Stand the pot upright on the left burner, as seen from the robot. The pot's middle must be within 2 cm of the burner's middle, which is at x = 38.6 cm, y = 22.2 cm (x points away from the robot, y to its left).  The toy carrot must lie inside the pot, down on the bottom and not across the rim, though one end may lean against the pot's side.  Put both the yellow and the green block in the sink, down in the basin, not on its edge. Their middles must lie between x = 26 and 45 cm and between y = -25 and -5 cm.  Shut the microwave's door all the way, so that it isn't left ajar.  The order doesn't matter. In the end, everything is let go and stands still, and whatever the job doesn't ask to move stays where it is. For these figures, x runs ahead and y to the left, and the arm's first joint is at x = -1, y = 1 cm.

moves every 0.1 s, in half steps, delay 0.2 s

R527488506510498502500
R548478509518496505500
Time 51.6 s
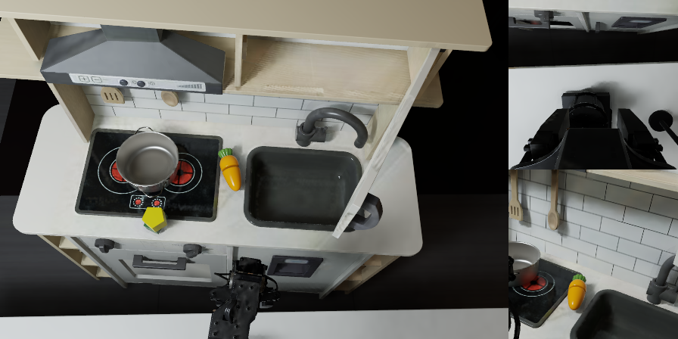C565 R505683279500600503400500499050

R565472513522506505500
R567470514522506505500
R569470513522506505500
R545486508511508506500
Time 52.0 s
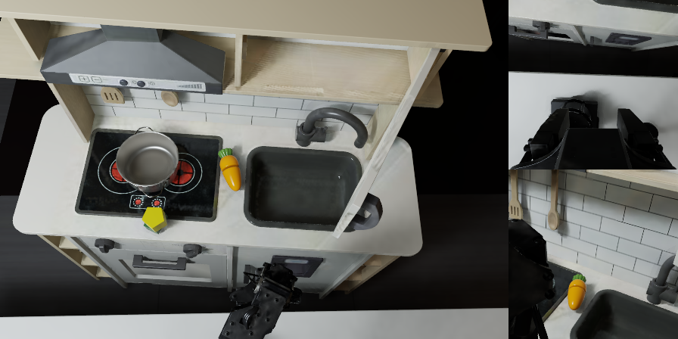C565 R515677280499598518400500490050

R547486507511506506500
R558476516520498506500
R570474515523502507500
R548486509512504508500
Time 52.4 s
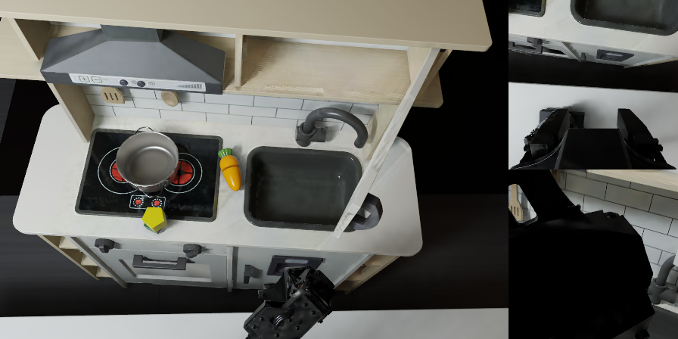C565 R525672283496595530401500488050

R547486507512504508500
R557476514519496507500
R570474515521500508500
R547490507513502509500
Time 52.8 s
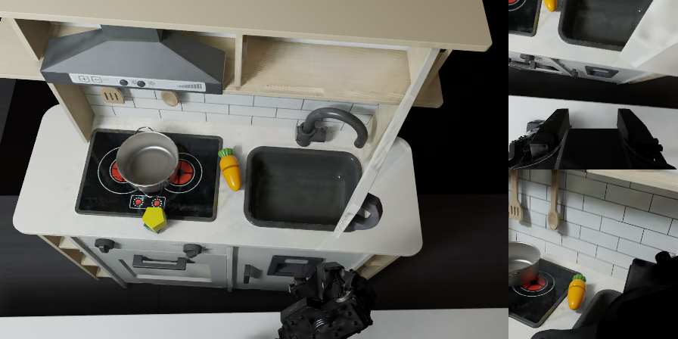C565 R536667286496590542401501487050

R546488510513500509500
R556474521521494508500
R563474524524494509500
R561478529525496511500
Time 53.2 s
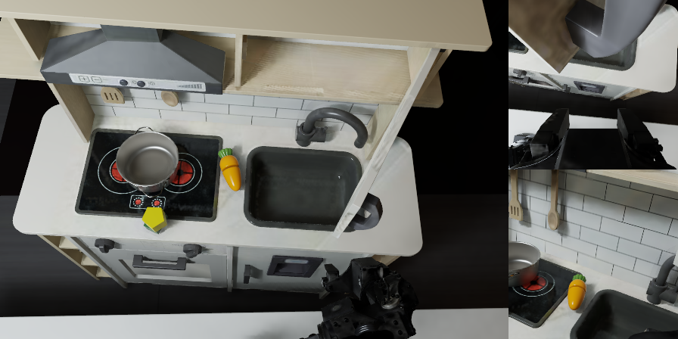C565 R545661289492584554401501484050

R558476536526494510500
R549482531522494510500
R541484538522494510500
R537478549528492509500
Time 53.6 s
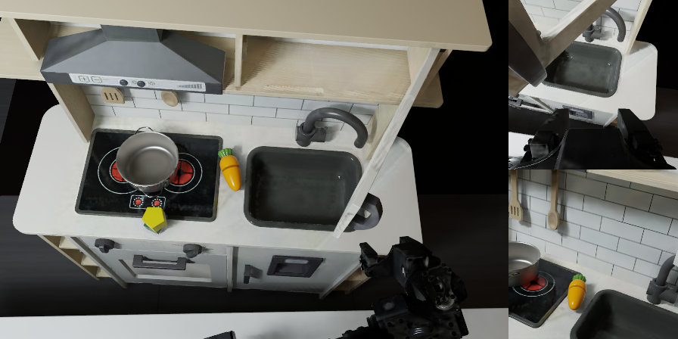C565 R556655296487573568402501480050

R529484540521494508500
R521488547519494509500
R515482557526494508500
R508488556521492508500
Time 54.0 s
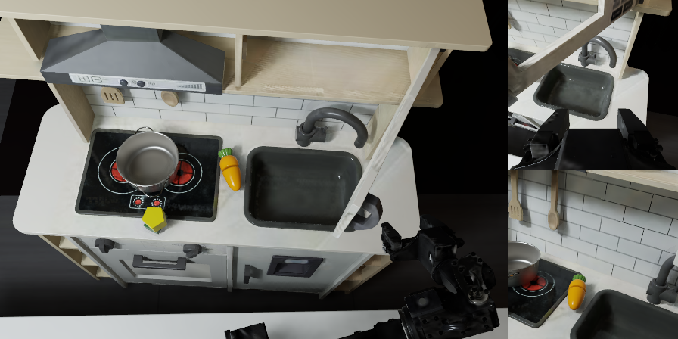C565 R562649303483560578403503476050

R504498533512494508500
R502498530510496507500
R501496532510498507500
R500496533508496507500
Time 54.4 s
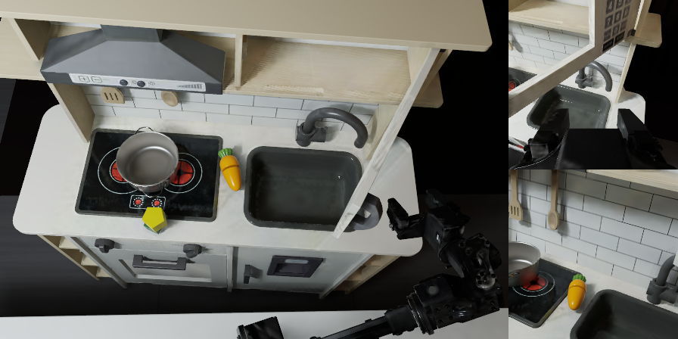C565 R563647310480550584404504474050

R500498529508496507500
R499500527507496506500
R499500522505496506500
R499500522505496506500
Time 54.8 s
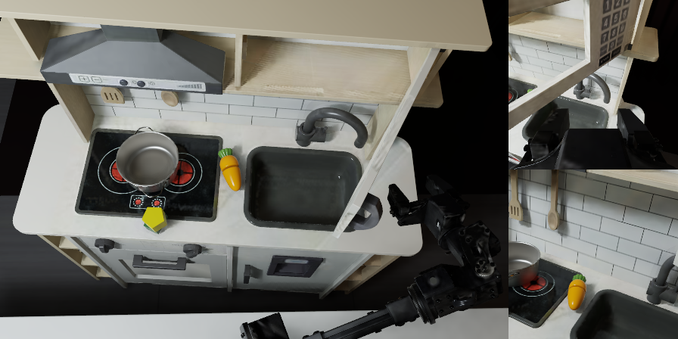C565 R563645315478546586404505473050

R501500517504498505500
R499502507
R500504500500498504500
R501506502
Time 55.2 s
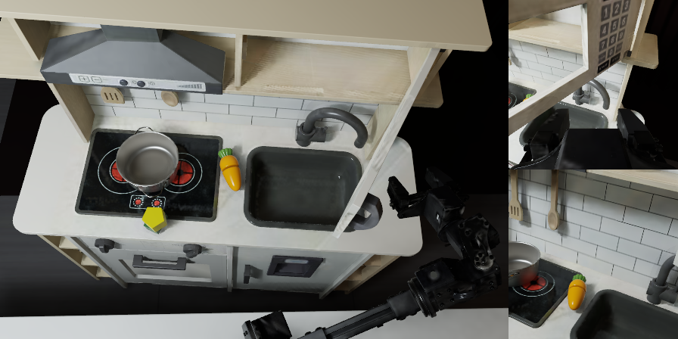C565 R563645317477544587404505472050

R499506503
R499504503
hold
R499504503
R499504503
R499504503
R499504503
R499504503
R499504503
hold
R499504503
R501504502
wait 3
R477504512499502503500
R454504520499504503500
R433496528500510500500
R423488533500514496500
R431488527500510496500
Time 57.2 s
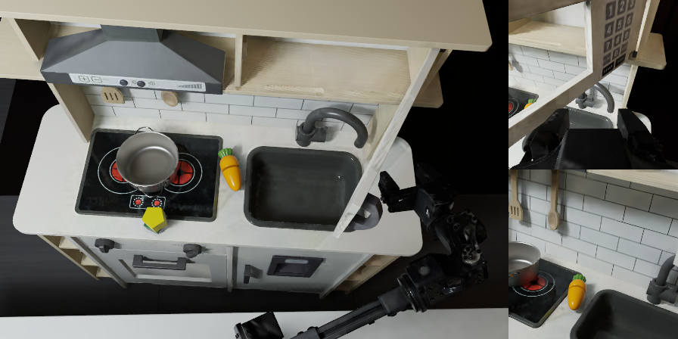C565 R558646320481542588403502478050

R432490535501508497500
R436492542501514497500
R441494540501510497500
R441492544501506497500
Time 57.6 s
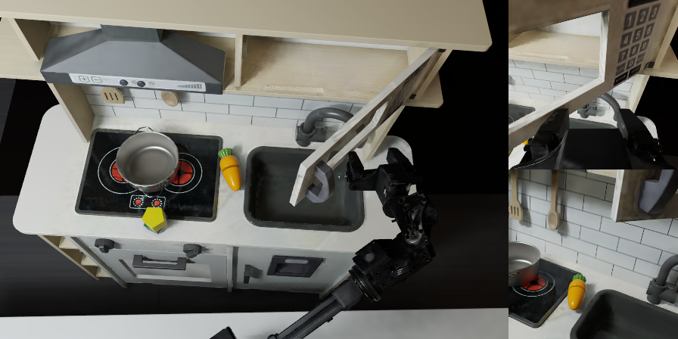C565 R547645327492542590401503490050

R446494555502512499500
R450496551502508499500
R454496549501506497500
R467496550500510500500
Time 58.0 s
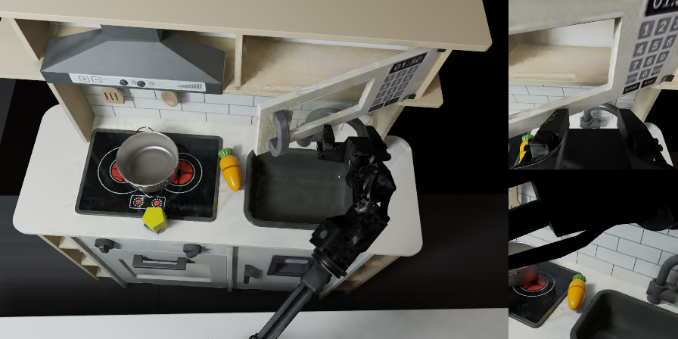C565 R539644337501542591400503499050

R472498541500504500500
R480500538499502498500
R490500535
R489500534500502500500
